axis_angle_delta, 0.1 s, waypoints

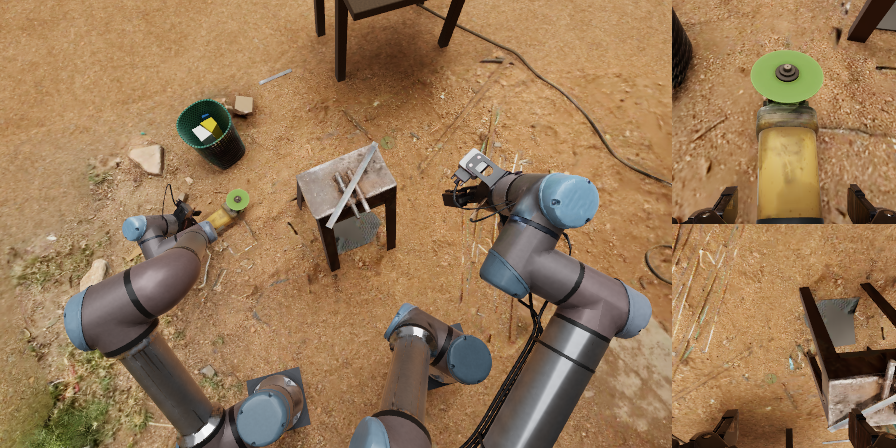R 370 -314 208, 48 -1 -88, -3 100 -2, 88. L 664 424 -332, 25 -45 -85, -89 -46 -2, 87. Camera 128 50 930, 31 -8 -95, -25 -97 0

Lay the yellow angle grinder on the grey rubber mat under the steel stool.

left position: 0.0 0.3 -0.3; rotation: 0.80 0.22 0.55 0.4; gripper: 8.8
